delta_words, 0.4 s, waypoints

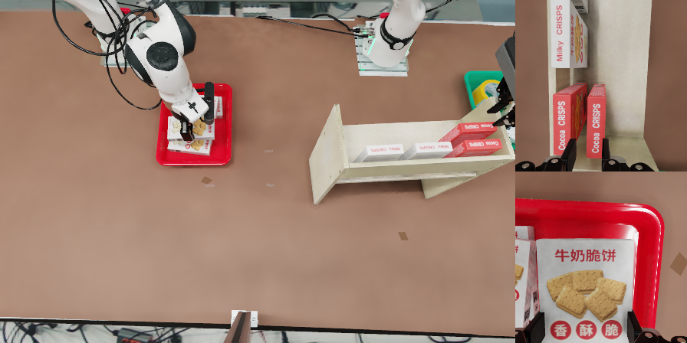R -212 914 463, -1 100 0, 4 1 -100, 75. L 513 580 322, -1 100 -4, -7 4 100, 29. Camera 1045, 0 95 32, 100 -1 0

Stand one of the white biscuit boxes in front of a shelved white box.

R right 1 up 2 tipright 1 close 1 L right 0 tipaway 0 close 1
